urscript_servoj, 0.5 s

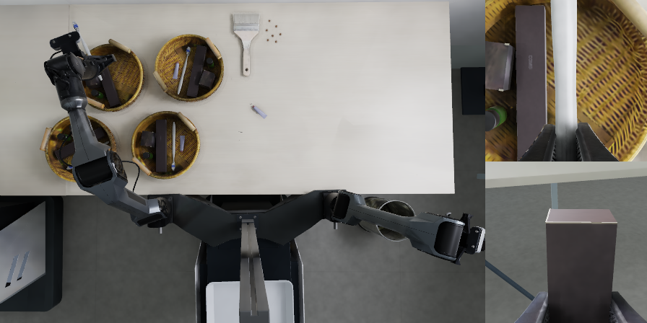R joints -106 118 -37 0 -65 0, -137 -747 105, -29 -94 -20, -95 30 -2, 27. L joints 19 113 -103 0 66 -1, 447 448 206, 33 11 -94, 33 -94 0, 10. Camera 110 2 1146, 4 1 -100, -3 -100 -1
servoj([-1.8571, 2.0531, -0.6428, 0.0069, -1.1303, 0.0062]) # right
rq_move(186) # right
servoj([0.3316, 1.9762, -1.7898, 0.0050, 1.1474, -0.0239]) # left
rq_move(230) # left

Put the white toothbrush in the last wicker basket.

servoj([-1.8575, 2.0533, -0.6418, 0.0069, -1.1337, 0.0046]) # right
rq_move(111) # right
rq_move(255) # left
